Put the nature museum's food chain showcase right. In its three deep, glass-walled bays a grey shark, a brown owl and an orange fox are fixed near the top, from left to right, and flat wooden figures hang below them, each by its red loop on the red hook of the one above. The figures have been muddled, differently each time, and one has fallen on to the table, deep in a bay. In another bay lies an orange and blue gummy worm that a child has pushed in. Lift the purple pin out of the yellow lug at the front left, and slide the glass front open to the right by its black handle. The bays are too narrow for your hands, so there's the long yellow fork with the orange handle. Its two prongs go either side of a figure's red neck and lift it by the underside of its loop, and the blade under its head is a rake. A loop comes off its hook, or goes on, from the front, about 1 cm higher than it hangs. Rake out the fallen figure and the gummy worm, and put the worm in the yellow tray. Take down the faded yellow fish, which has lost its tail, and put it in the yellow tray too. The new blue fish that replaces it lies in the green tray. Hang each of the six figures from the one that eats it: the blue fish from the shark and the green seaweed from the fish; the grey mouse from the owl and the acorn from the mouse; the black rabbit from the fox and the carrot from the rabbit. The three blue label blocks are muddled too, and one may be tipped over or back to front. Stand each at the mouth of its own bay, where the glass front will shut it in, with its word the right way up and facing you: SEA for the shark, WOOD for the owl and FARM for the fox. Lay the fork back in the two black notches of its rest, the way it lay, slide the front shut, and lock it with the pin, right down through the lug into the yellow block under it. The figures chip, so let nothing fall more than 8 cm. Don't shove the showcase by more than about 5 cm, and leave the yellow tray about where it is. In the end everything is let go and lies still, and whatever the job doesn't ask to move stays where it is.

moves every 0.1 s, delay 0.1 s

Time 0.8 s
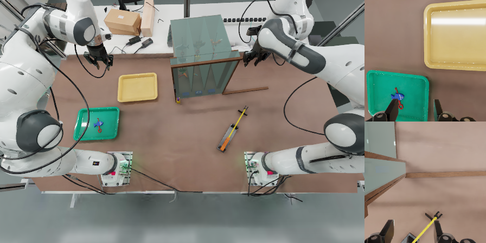C572 R594671389501600499599499511052e630598276 L380671383472596491595528509047e377598273

R468510476511501501500 L505520471505496518500
R466511475512500501500 L510522472507497518500
R465512476513500500500 L512523474509498518500
R467512477513501500500 L513523475510499517500
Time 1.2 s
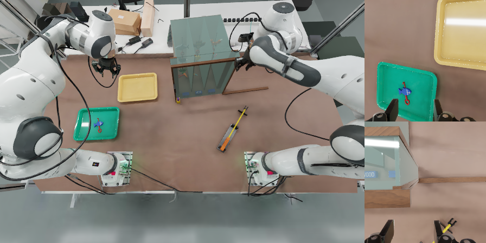C572 R581676384498600509599501512052e630597269 L384679375457590491589544514047e379598270

R468511477513501500500 L517524478511501516500
R468511478513501500500 L519524480512502516500
R469510479513500500500 L520523482513502515500
R470510480513500500500 L524523486515504513500
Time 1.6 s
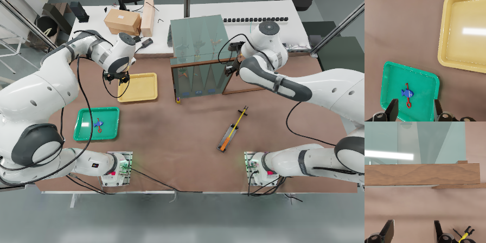C572 R567682379496598521599501513052e630596263 L392689369442581499579558519047e382598267

R470509480513500500500 L527524491515505512500
R470509481513501500500 L529525494516506511500
R481504485510501500500 L521518497512504508500
R480504486510501500500 L524519501512505505500
